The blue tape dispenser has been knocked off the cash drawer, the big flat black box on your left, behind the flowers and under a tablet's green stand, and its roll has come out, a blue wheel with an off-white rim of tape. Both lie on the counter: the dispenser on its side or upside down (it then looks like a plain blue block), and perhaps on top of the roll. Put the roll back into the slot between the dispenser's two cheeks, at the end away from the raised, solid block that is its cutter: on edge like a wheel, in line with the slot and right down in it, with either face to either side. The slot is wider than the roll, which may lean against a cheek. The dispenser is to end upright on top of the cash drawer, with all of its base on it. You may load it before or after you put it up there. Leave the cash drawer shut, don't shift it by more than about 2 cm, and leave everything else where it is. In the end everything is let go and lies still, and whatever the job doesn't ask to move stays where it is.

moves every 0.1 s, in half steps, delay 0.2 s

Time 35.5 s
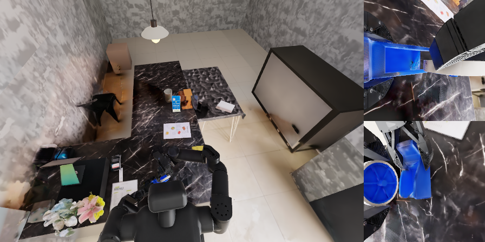C551 R471803356495599489581510557084e551718350 L457826357548565560552535422069e405760238

R502506498
hold
hold
hold
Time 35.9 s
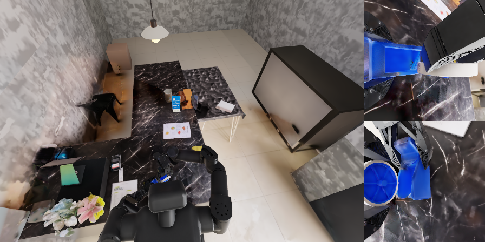C551 R471805356496599489581510557084e549719350 L457826357548564560552534422069e405761238

R496512506
R489524511502500500490
R485542513
R481552511502498500490
R483552509
R486544505
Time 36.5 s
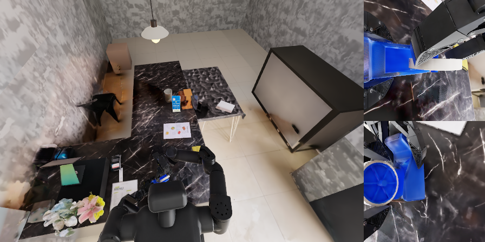C551 R468812359495599491581509558084e545721349 L457826357548565560552534422069e405761238

R490534503
R494524502
R498512500
R500504500e498512496
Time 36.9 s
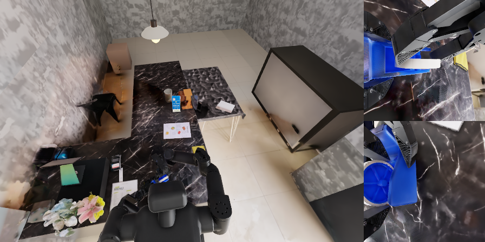C551 R466819360495599491581509558084e540724348 L457826357548565560552534422069e405761238

Re500510496
hold
hold
hold
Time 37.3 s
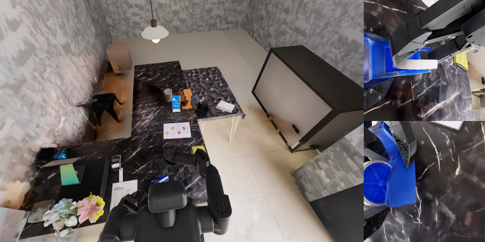C551 R466820360496599491581509558084e539725347 L457826357548565560552534422069e405761238

R500500500500500500514
R500500500500500500511
R500500500500500500510
R500500500500500500505
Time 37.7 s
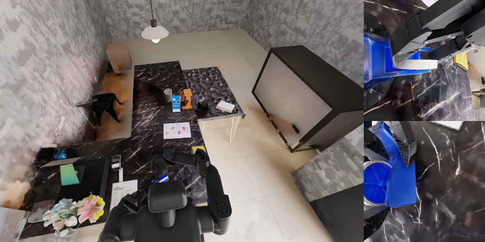C551 R466820360496599491581509558090e539725347 L457826357548565560552534422069e405761238

hold
hold
hold
hold
